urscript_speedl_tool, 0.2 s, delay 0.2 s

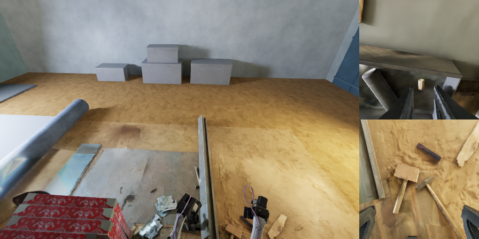R 504 1195 667, 14 89 43, 95 0 -30, 90. L 112 1586 813, -1 100 0, 100 1 1, 20. Camera 1625, 0 53 85, 100 0 0

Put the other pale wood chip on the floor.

speedl(in_tool([0.000, 0.000, 0.000, 0.00, 0.00, 0.00]), a=5) # right
rq_move(0) # right
speedl(in_tool([-0.003, -0.001, -0.002, 0.00, 0.00, 0.00]), a=5) # left
rq_move(199) # left
